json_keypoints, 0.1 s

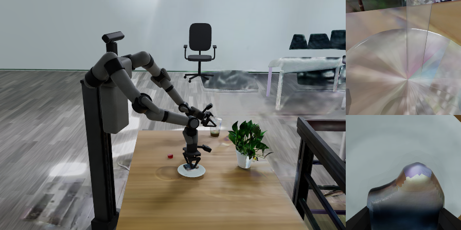R 461 -64 47, -1 -3 -100, 64 -77 2, 49. L 467 490 91, 89 14 -43, 16 -99 0, 89. Camera 898 -1602 922, -31 89 -34, 94 33 0
{"right": {"points": [462.0, -60.4, 167.2, 439.1, -37.3, 46.6, 483.3, -90.5, 47.9]}, "left": {"points": [360.1, 473.0, 143.2, 475.4, 435.9, 91.0, 458.4, 544.0, 91.3]}}

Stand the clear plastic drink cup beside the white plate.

{"right": {"points": [463.2, -54.4, 157.6, 442.1, -31.6, 37.7, 482.0, -78.9, 37.6]}, "left": {"points": [359.9, 473.0, 142.8, 474.4, 434.5, 89.5, 458.6, 543.1, 90.3]}}
